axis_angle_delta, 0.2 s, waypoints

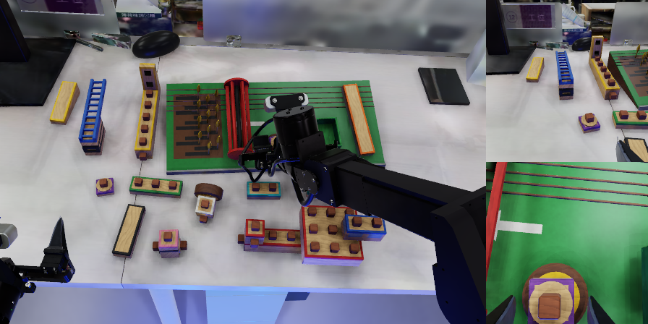R 490 -63 56, 74 16 -65, 23 -97 2, 48. L 246 308 131, 99 3 -13, 3 -100 1, 88. Camera -10 8 700, 57 0 -82, 7 -100 5

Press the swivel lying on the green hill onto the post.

right position: 0.4 0.1 -0.6; rotation: -0.50 -0.59 0.64 0.4; gripper: 4.8
